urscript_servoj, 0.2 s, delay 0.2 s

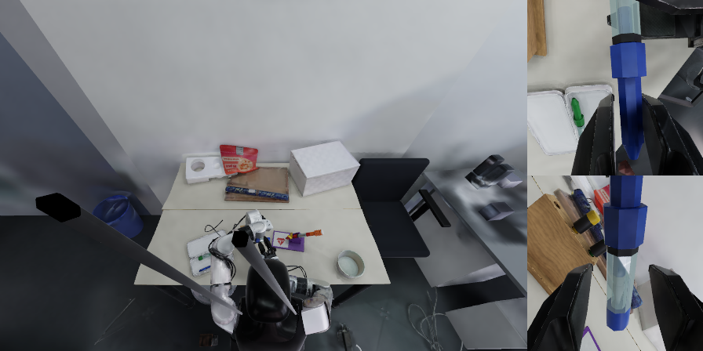R joints -42 -27 67 -22 -6 46 -41, 310 22 119, 92 38 5, 17 -53 83, 36. L joints -117 30 -92 19 -18 85 -92, 292 70 156, -13 10 -99, -90 -43 7, 14. Camera -77 16 1019, 66 0 -75, 1 -100 0
servoj([-0.7296, -0.4736, 1.1731, -0.3857, -0.0972, 0.7994, -0.7164]) # right
rq_move(144) # right
servoj([-2.0405, 0.5263, -1.6039, 0.3330, -0.3137, 1.4909, -1.6016]) # left
rq_move(213) # left

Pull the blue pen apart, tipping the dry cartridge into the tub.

servoj([-0.7360, -0.4754, 1.1686, -0.3792, -0.0889, 0.7926, -0.7118]) # right
rq_move(255) # left
